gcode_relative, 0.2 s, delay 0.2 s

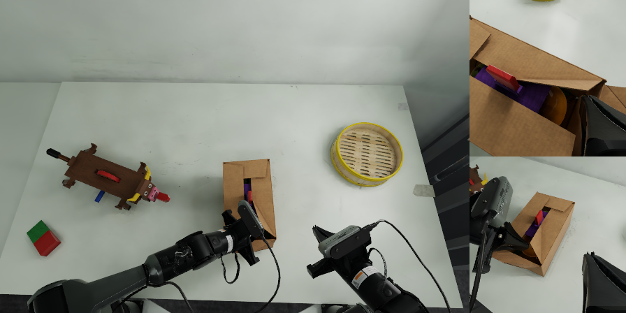R 188 -194 283, 71 40 -58, 49 -87 -1, 0. L 212 -62 159, 33 -59 -74, -86 -51 3, 0. Camera 62 -21 943, 42 2 -91, 2 -100 -2

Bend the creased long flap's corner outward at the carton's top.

T2 G91 G1 X5.3 Y-8.1 Z0.9
